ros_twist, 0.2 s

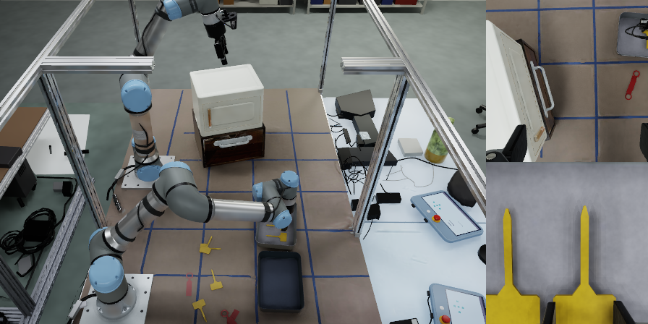R 687 7 18, 0 1 -100, 9 100 1, 47. L 426 336 692, 26 0 -97, -1 -100 0, 87. Camera 496 -1158 1490, 0 74 -68, 100 0 0

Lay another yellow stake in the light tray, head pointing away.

right_twist: {linear: {x: 0.000, y: 0.000, z: 0.002}, angular: {x: 0.00, y: 0.00, z: 0.02}}
right_gripper: {position: 0.006}
left_twist: {linear: {x: 0.000, y: 0.000, z: 0.000}, angular: {x: 0.00, y: 0.00, z: 0.00}}
left_gripper: {position: 0.088}
